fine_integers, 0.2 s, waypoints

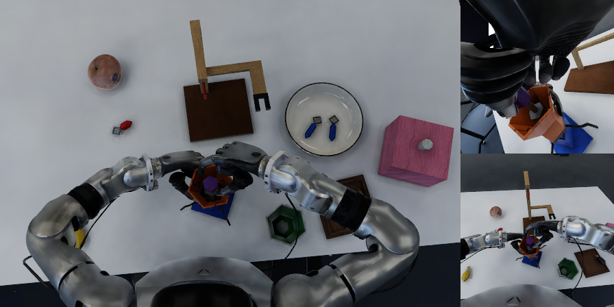R 222 -6 174, -45 53 -71, -76 -65 -1, 42, tips -14 -70 138, -14 -125 135, 0 -77 86, 15 -79 83, 27 -83 74. L 224 6 89, -64 -59 -50, 67 -74 1, 53, tips -4 64 136, -6 131 132, 6 81 79, 21 83 75, 35 84 71. Camera 69 -38 956, 26 0 -97, -1 -100 0
22155,-628,17388,-24056,10969,9748,4178,-1410,-7040,13788,-1400,-12504,13528,26,-7658,8600,1508,-7934,8258,2714,-8306,7376,22444,607,8889,22787,8772,-13157,5265,-444,6420,13557,-596,13136,13222,616,8062,7938,2063,8350,7541,3535,8390,7079

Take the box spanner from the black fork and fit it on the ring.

22308,-522,17399,-23147,12106,9441,4641,-1409,-7043,13788,-1390,-12470,13528,26,-7658,8600,1507,-7934,8258,2714,-8305,7378,22438,589,8891,22779,8768,-13178,4322,-446,6407,13558,-592,13122,13224,610,8069,7919,2064,8348,7545,3535,8390,7078
